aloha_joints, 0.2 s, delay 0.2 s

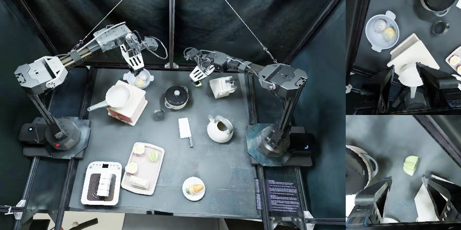R joints -45 17 10 -1 51 4, 312 -146 79, 14 13 -98, 68 -74 0, 58. L joints 39 9 -8 -1 88 8, 256 159 222, -1 -1 -100, -86 -51 1, 42. Camera -320 -19 1040, 41 0 -91, 3 -100 2
[0.685, 0.161, -0.140, -0.009, 1.530, 0.136, 0.68, -0.781, 0.293, 0.182, -0.014, 0.886, 0.078, 0.94]

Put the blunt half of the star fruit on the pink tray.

[0.691, 0.167, -0.139, -0.010, 1.534, 0.140, 0.67, -0.787, 0.288, 0.190, -0.015, 0.880, 0.090, 0.93]
